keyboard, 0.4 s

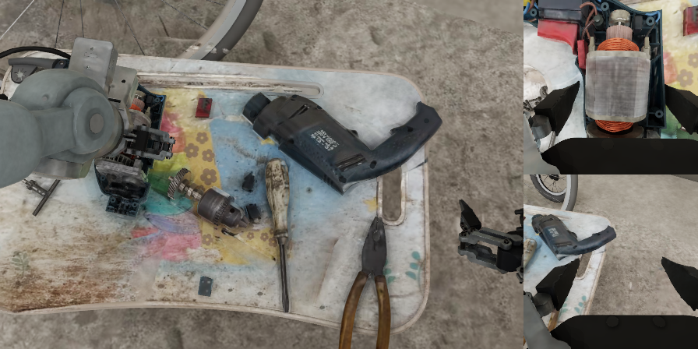R 273 812 295, -13 60 79, 99 1 16, 92. L -181 947 423, 5 94 32, 98 2 -21, 89. Camera 960, 0 93 37, 100 0 0

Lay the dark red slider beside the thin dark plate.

L> d1 r26 w2
